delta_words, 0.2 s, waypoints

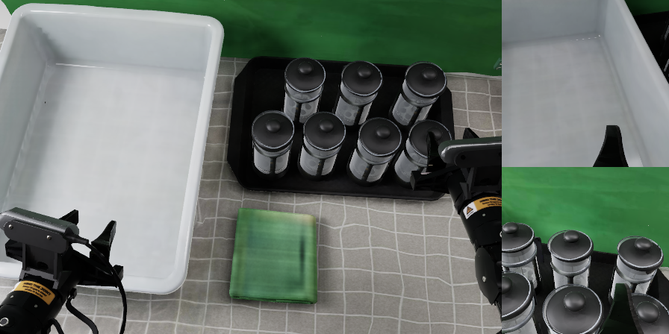R 283 733 379, -6 35 93, 100 -5 8, 46. L -210 724 248, 23 51 83, 96 1 -27, 46. Camera 1014, 0 91 42, 100 0 0

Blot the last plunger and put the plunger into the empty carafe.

R right 8 down 1 near 6 tipnear 1 cw 1 open 1 L right 0 tipaway 0 open 1
